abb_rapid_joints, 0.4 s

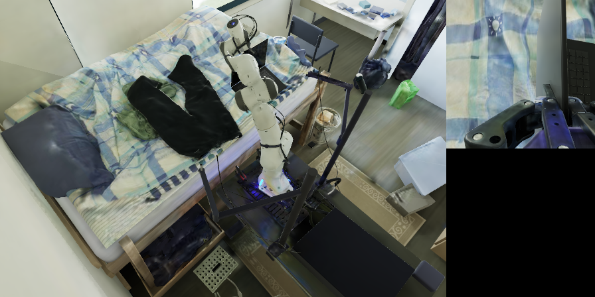R joints 18 27 -55 -81 -3 115 -125, 614 -385 382, 4 -52 -86, -100 -7 0, 7. Camera -510 808 1568, 45 -38 -81, -65 -76 -1
MoveAbsJ [18.0,26.8,-54.7,-80.9,-3.3,115.0,-124.7], vmax, fine, tool0;
g_MoveTo 7.4;

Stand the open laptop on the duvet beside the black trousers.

MoveAbsJ [8.9,39.7,-50.2,-65.9,1.2,104.8,-127.9], vmax, fine, tool0;
g_MoveTo 0.0;
